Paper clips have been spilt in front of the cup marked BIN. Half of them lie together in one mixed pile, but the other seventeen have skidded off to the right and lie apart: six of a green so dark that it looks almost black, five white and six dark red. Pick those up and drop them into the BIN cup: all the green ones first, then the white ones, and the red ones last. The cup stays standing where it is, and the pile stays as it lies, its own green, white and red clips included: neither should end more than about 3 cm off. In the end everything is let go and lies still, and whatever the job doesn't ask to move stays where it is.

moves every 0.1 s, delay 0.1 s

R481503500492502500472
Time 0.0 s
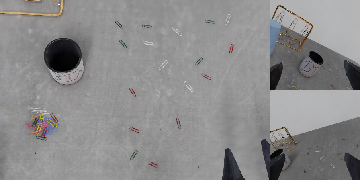C575 R557658266474510596590539520088 L431659267526509596581443484088

R462506501484504499472
R454514502473511497483
R455521504467516496500
R456528503464516497500
R459533501462515499500
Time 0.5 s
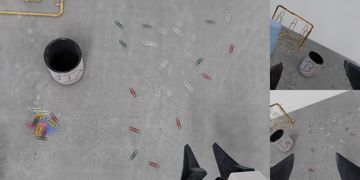C575 R534663267480545587593538502061 L431659267526509596581443484088

R463538499461514499500
R464541497460512499500
R469547497460511498500
R471550496460511497500
R476558494460510497500
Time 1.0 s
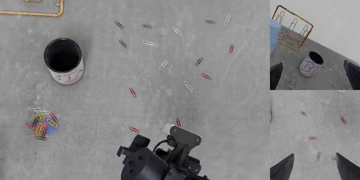C575 R516681268495588546590524464061 L431659267526509596581443484088

R479562492461510497500
R489550492470507497500
R496535493479505498500
R500521496489503498500
R501516497495501498500
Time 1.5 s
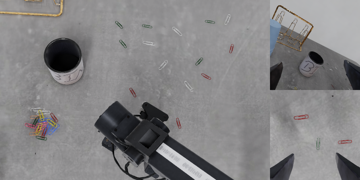C575 R508703267500600502586501448061 L431659267526509596581443484088

R501509498
R502506498
R502504498
R503504497
R503504497
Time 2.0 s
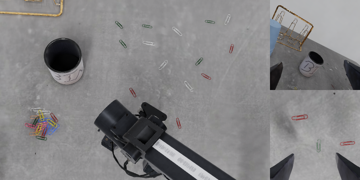C575 R507705267500600500585500448061 L431659267526509596581443484088

R503504497
R503503497
R502503498
R502503498
R503503497
R503503497
R503503498
R502503498
R503503498
R503503498
R503503498
R503503497
R503503497
R502502498
R502502498
R502502498
R502502498
R503502498
R503502497
R503502497
R504511497499501498469
R506520496499502498469
R504523497499502499480
R502520500
R501515501
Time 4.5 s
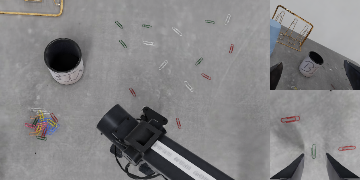C575 R509712266501600499585499447031 L431659267526509596581443484088

R501513500
R501509499
R502508498
R502508498
R502508498
R502508498
R502508498
R502508498
R502508498
R502508498499501498491
R502508498499501498491
R501508499499500499483
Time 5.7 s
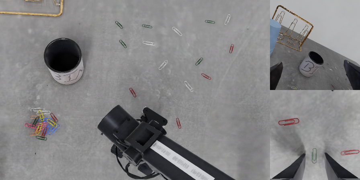C575 R509713266501600500584499446026 L431659267526509596581443484088

R501508499499500499485
R501507499499500499487
R502507498499500498491
R502490498500499497494
R503474498501497497495
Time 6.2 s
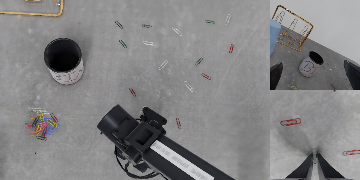C575 R508713267500600500584500446006 L431659267526509596581443484088

R499452505505491495495
R495441512508485492495
R487444523511480491495
R484450530512477490495
R478462539514475490495
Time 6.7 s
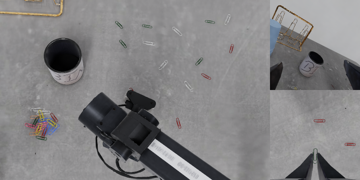C575 R502689274502599514593503463006 L431659267526509596581443484088

R473468543516473491495
R468479548517473492495
R464486551517473494495
R462497553517473496495
R460504555517474499495
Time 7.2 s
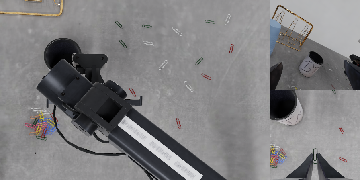C575 R485676295498592539600500504006 L431659267526509596581443484088

R461513554515477500495
R462520552514480501495
R471520537509485501495
R478517524506489502495
R486510513504494501495
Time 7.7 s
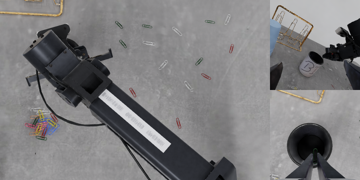C575 R471683316483583553594498533006 L431659267526509596581443484088

R490508510502497501495
R494507506
R497505503
R499505501
R499505500
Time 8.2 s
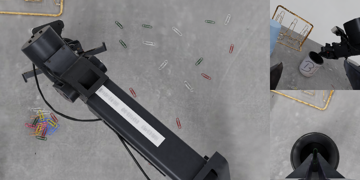C575 R468684319480581555593498537006 L431659267526509596581443484088

R499505500
R499505500
R499505501
R499504501
R499504501
R499503501
R499503501
R499503501
R499504500
R499504500
R499504500
R499503501
R499503501
R499503500
R499504500
R499504500
R499503500
R499503500
R499503500
R499503500
R499503500
R499502500500500500532
R499500500500500500532
R511489506498498499525
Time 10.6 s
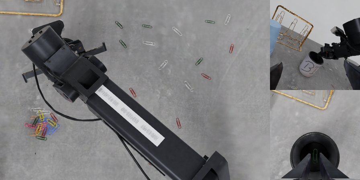C575 R468685319480581555593498537022 L431659267526509596581443484088

R524478512497497499507
R546481521494494497500
R561489526492492495500
R561512525491489494500
R555532521490488494500
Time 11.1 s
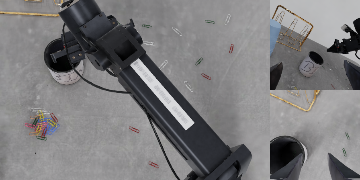C575 R485679328479586547590498543037 L431659267526509596581443484088

R539553515490487495500
R528562512491487495500
R515560508494489496500
R507552505496491498500
R500536503498494500500
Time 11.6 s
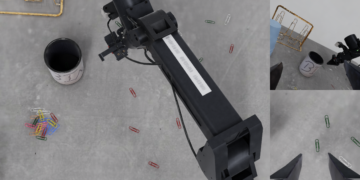C575 R503703335481593531583498556037 L431659267526509596581443484088

R499528503499497500500
R498520502
R498516501
R499514500
R499515500
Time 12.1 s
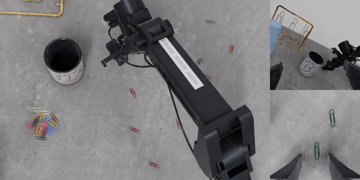C575 R503713336480594529580498559037 L431659267526509596581443484088

R500515498
R501514497
R502514495
R503514495497500499500
R503514495497500498500
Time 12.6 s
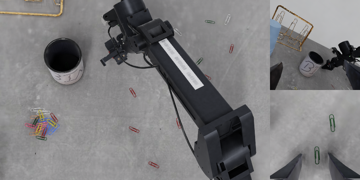C575 R502713337478592531580499560037 L431659267526509596581443484088

R502514495497500498500
R503514494497500498500
R503514494497500498500
R503514494497500498500
R503514494497500498500
